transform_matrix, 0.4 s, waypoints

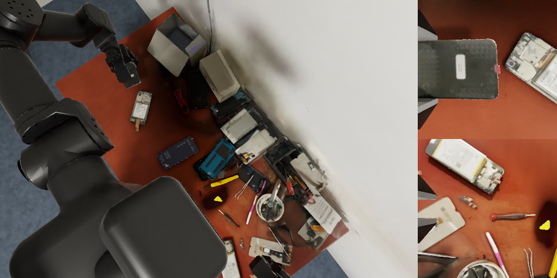R 168 -308 128, -4 28 -96, 99 16 0, 23. L 185 606 58, 0 0 -100, -97 24 0, 70. Camera 187 28 1048, 10 13 -99, 81 -59 0
right matrix: -0.155 0.987 -0.040 0.168 0.948 0.160 0.276 -0.308 0.279 0.005 -0.960 0.128; gripper: 0.023
left matrix: -0.239 -0.971 0.002 0.185 -0.971 0.239 0.000 0.606 -0.001 -0.002 -1.000 0.058; gripper: 0.070

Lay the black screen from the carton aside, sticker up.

right gripper: 0.024
left matrix: -0.234 -0.972 0.002 0.183 -0.972 0.234 0.002 0.627 -0.003 -0.001 -1.000 0.012; gripper: 0.058
